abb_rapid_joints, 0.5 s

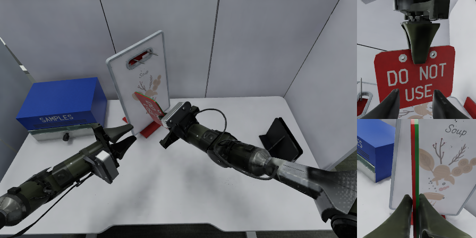R joints 43 97 -58 -9 -18 -5, 365 44 245, 67 69 -27, 74 -65 20, 5. L joints -4 69 -24 56 -51 37, 296 133 256, 70 -71 -10, -25 -11 -96, 33. Camera -11 -10 699, 63 2 -78, 1 -100 -2
T_ROB_R: MoveAbsJ [43.4,97.3,-58.2,-8.7,-18.0,-5.4], vmax, fine, tool0;
T_ROB_R: g_MoveTo 5.0;
T_ROB_L: MoveAbsJ [-4.0,68.9,-23.8,56.4,-51.5,36.5], vmax, fine, tool0;
T_ROB_L: g_MoveTo 32.6;

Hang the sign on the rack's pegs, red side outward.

T_ROB_R: MoveAbsJ [43.7,97.4,-58.1,-5.3,-18.6,-73.4], vmax, fine, tool0;
T_ROB_R: g_MoveTo 0.0;
T_ROB_L: MoveAbsJ [-4.1,68.9,-23.8,56.3,-51.5,36.5], vmax, fine, tool0;
T_ROB_L: g_MoveTo 33.5;
